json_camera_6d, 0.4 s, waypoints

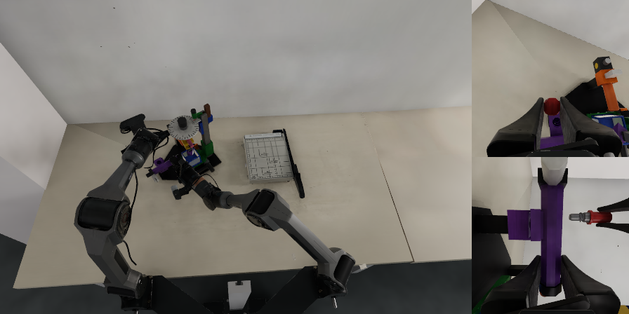R -236 18 1071, -71 -59 38, -1 -53 -85, 22. L -321 -48 1004, -30 0 95, 86 -44 27, 18. Camera 992, 0 -53 -85
{"right": {"position": [-0.236, 0.018, 1.071], "rotation": [-0.704, 0.606, -0.370, -0.009, -0.529, -0.849], "gripper": 0.022}, "left": {"position": [-0.321, -0.048, 1.004], "rotation": [-0.416, -0.900, -0.134, 0.858, -0.437, 0.269], "gripper": 0.018}}

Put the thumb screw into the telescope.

{"right": {"position": [-0.234, 0.017, 1.074], "rotation": [-0.703, 0.606, -0.372, -0.008, -0.530, -0.848], "gripper": 0.000}, "left": {"position": [-0.321, -0.048, 1.003], "rotation": [-0.416, -0.900, -0.132, 0.859, -0.436, 0.267], "gripper": 0.000}}
